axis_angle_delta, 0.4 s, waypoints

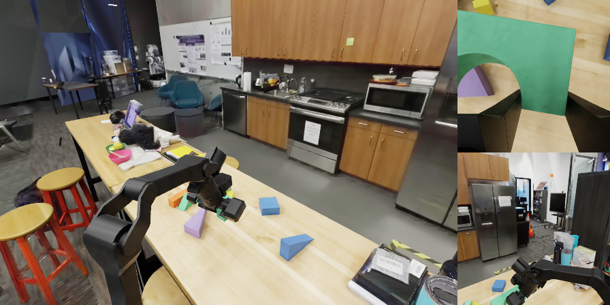R 394 34 165, 43 -2 -90, -5 -100 0, 38. Camera -104 -313 665, 77 48 -43, 52 -86 -3

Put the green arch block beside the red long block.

position: 0.2 11.5 -4.7; rotation: 0.18 0.68 0.71 1.8; gripper: 3.6
